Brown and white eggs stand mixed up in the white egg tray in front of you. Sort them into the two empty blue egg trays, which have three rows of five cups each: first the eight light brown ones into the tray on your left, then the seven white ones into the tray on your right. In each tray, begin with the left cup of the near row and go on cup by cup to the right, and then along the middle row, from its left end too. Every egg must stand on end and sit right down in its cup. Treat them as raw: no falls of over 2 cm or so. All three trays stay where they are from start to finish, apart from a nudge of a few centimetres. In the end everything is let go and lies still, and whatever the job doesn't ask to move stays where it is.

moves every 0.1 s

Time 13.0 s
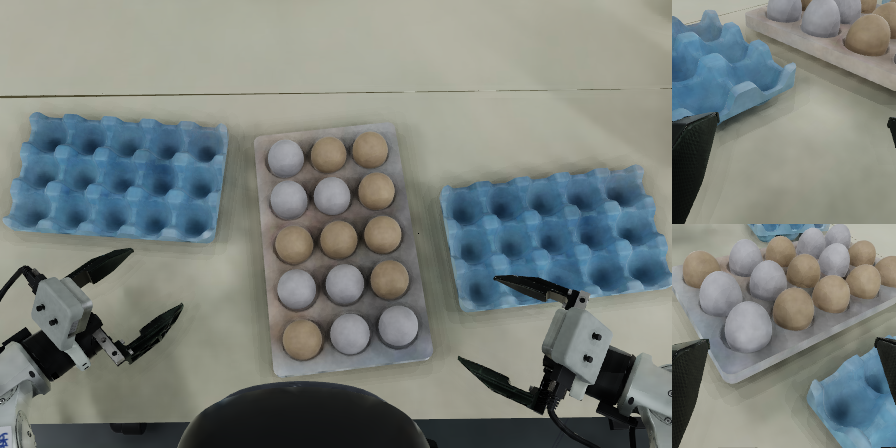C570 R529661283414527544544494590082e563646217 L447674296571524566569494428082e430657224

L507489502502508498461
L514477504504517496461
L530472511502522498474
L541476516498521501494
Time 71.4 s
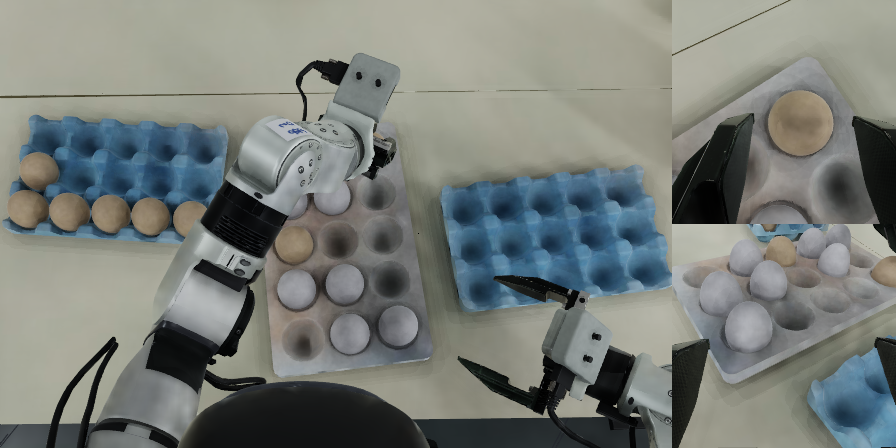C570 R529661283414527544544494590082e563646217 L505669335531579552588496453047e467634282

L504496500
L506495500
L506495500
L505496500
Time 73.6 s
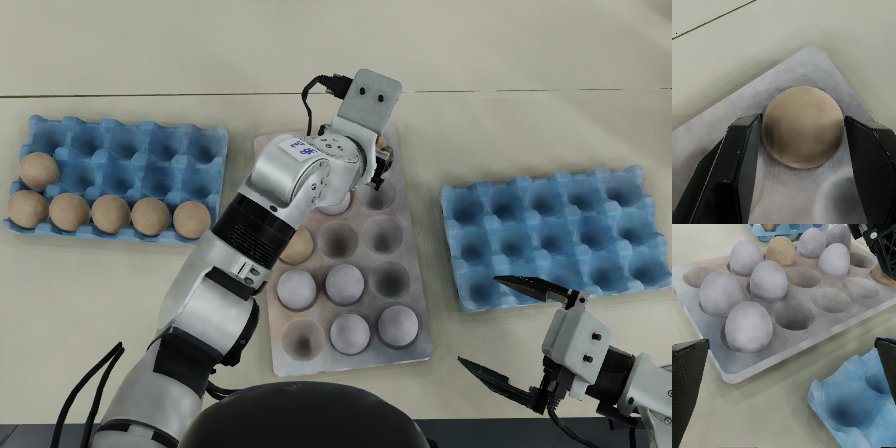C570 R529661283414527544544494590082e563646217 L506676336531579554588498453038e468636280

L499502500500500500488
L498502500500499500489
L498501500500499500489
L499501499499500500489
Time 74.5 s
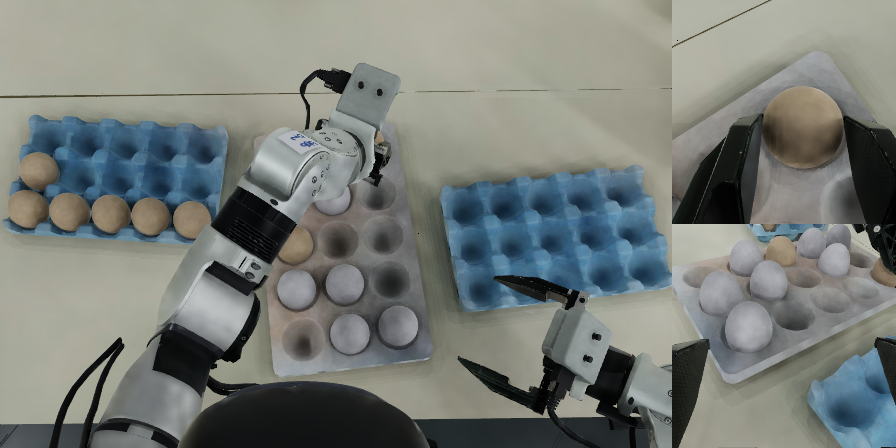C570 R529661283414527544544494590082e563646217 L505673337530579553588499453037e468634281

L504465502
L495460498504507496490
L484458497509513494490
L463463494513512492490
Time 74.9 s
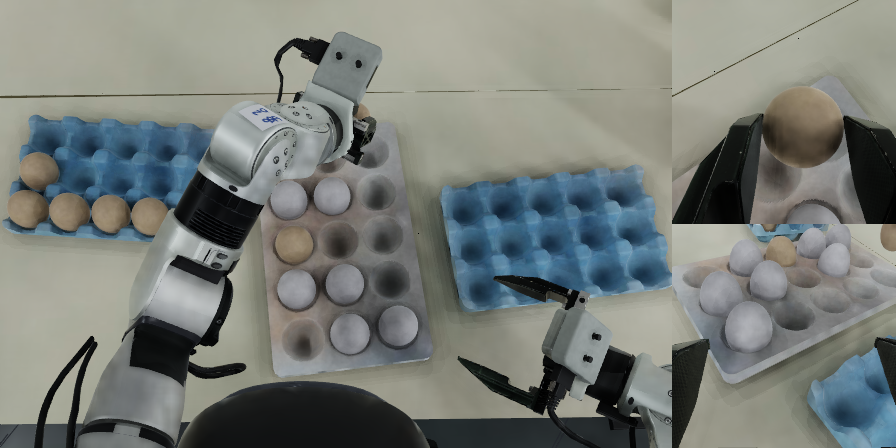C570 R529661283414527544544494590082e563646217 L499661338536575556585498448037e460632282

L453471487512510492490
L443480486511504492490
L442482489510500493490
L441487491507493494490
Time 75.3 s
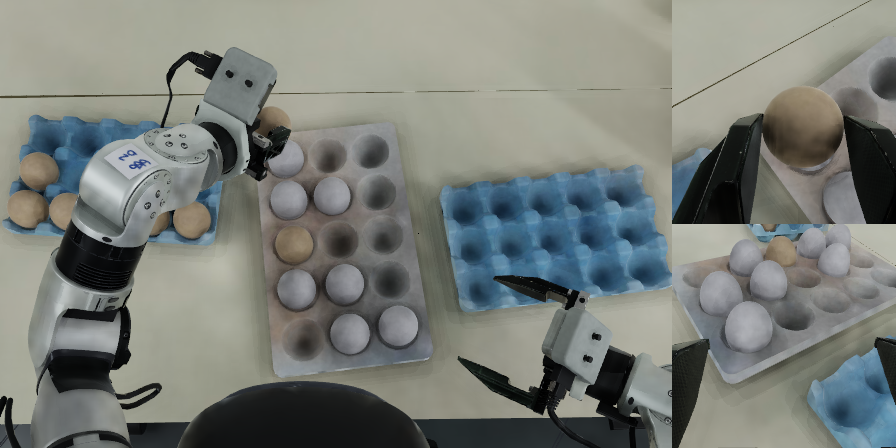C570 R529661283414527544544494590082e563646217 L475659334539568562585499447037e440638276

L439488493505487496490
L436489495504483496490
L432490495503482498490e468494474
L429491496503481498490e469490472
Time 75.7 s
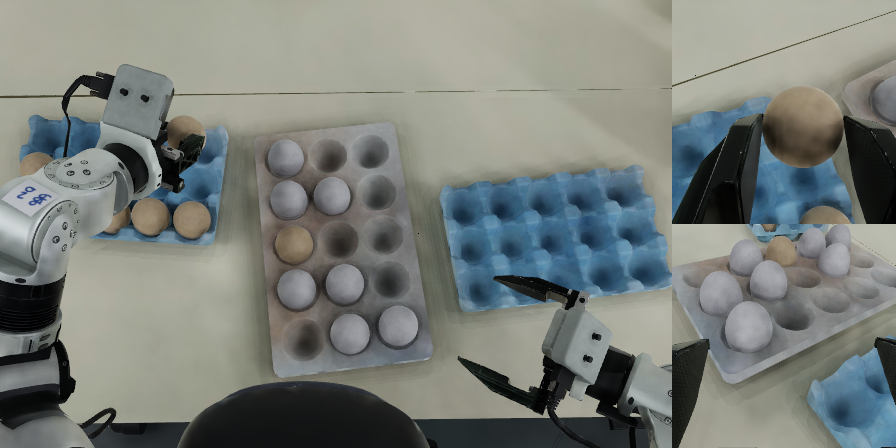C570 R529661283414527544544494590082e563646217 L456658332529567568592498462037e429639268

L431491496503482497490
L431496495500477497490
L428497493498473498490
L443510493494471498490
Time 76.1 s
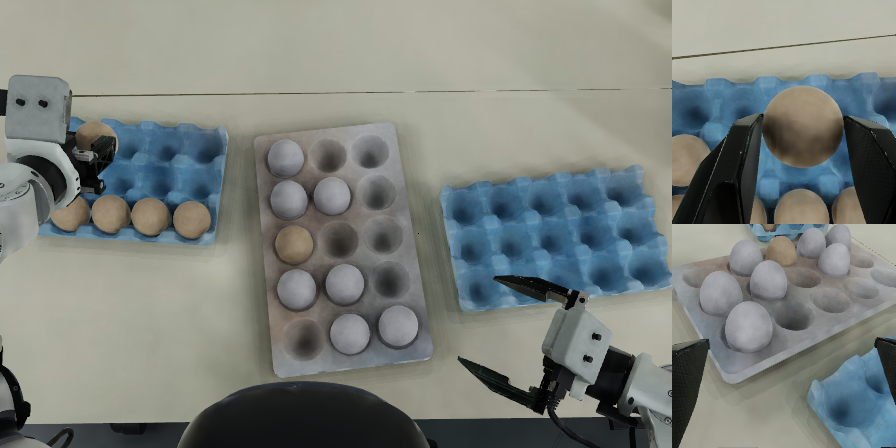C570 R529661283414527544544494590082e563646217 L430658329508568573600499491037e423637261

L456522493491470499490
L477526498488472497490
L486521501487473497490
L491512500491482498490e511498514
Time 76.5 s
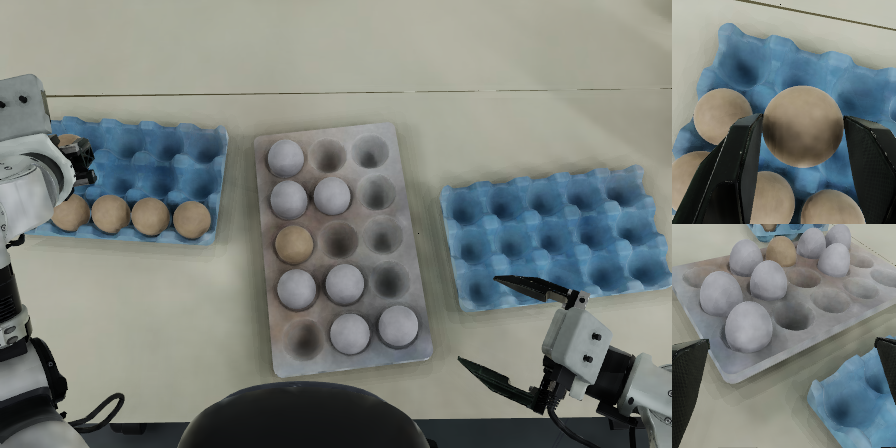C570 R529661283414527544544494590082e563646217 L424665330489577563598497522037e428640266

L492508496495491499490e501497503
L494502497499497500490
hold
hold
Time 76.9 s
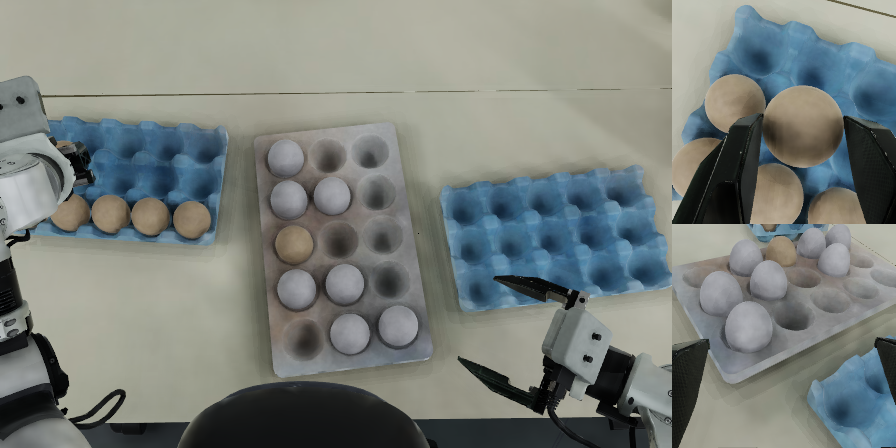C570 R529661283414527544544494590082e563646217 L422666329485579560596498527037e428639267

hold
hold
hold
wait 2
L499505498
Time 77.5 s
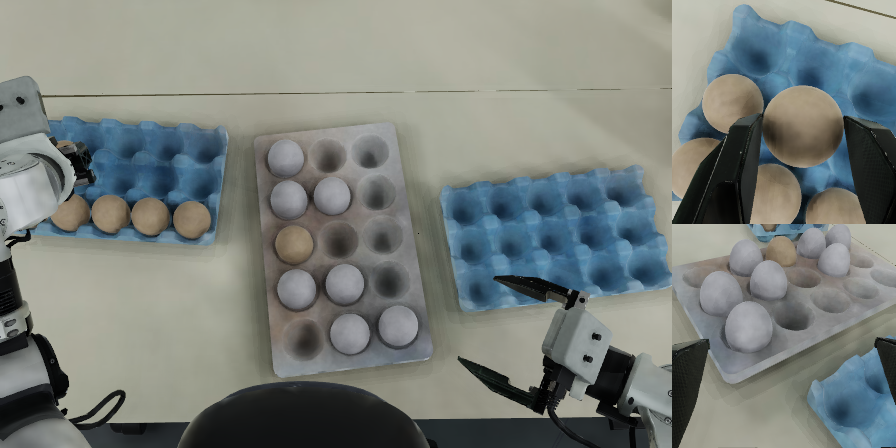C570 R529661283414527544544494590082e563646217 L422667329485579560596498527037e428640267

L499511496
L500516497
L501517501
L501515504
